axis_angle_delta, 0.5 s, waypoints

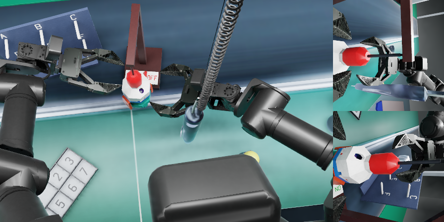R 457 57 176, 37 86 -36, 92 -40 0, 95. L 475 130 241, -17 -93 -33, -98 19 -4, 59. Camera 69 50 1217, 29 -3 -96, -11 -99 0

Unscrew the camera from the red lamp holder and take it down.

right position: -0.2 1.4 -0.1; rotation: 0.29 -0.19 0.94 2.0
left position: 0.0 -0.1 0.2; rotation: 0.37 0.84 -0.39 2.5; gripper: 6.0
